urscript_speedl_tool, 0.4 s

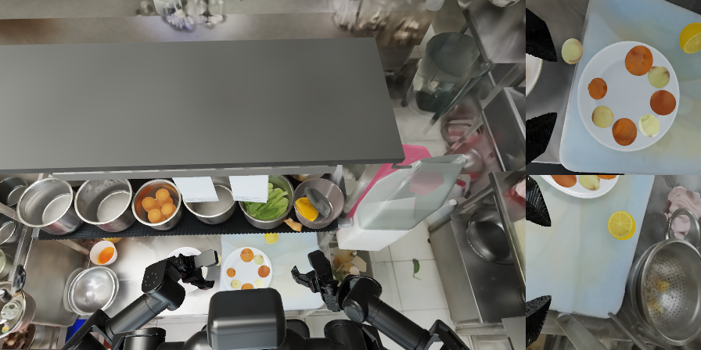R 163 1296 275, -22 79 58, 93 -1 37, 80. L -193 1312 238, 37 93 9, 24 -1 -97, 62. Camera 1411, 0 90 45, 100 0 0

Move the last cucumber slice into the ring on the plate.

speedl(in_tool([0.000, 0.000, 0.000, 0.00, 0.00, 0.00]), a=5) # right
rq_move(40) # right
speedl(in_tool([0.002, -0.038, 0.028, -0.01, -0.06, 0.10]), a=5) # left
rq_move(90) # left
